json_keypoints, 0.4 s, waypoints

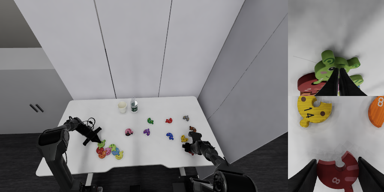R 216 -354 45, 32 -8 -94, -27 -96 -2, 51. L 303 268 27, -19 -51 -84, 67 -69 27, 0. Camera -81 -15 880, 69 -4 -72, -5 -100 1
{"right": {"points": [177.4, -344.9, 158.6, 225.5, -319.9, 45.9, 206.1, -388.1, 44.8]}, "left": {"points": [325.5, 329.6, 127.2, 309.7, 261.5, 29.2, 296.3, 275.3, 23.8]}}

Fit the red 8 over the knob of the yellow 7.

{"right": {"points": [180.6, -283.9, 169.6, 206.4, -251.4, 53.1, 219.2, -310.3, 55.1]}, "left": {"points": [324.4, 329.5, 124.2, 307.9, 262.7, 25.4, 294.5, 276.6, 20.2]}}
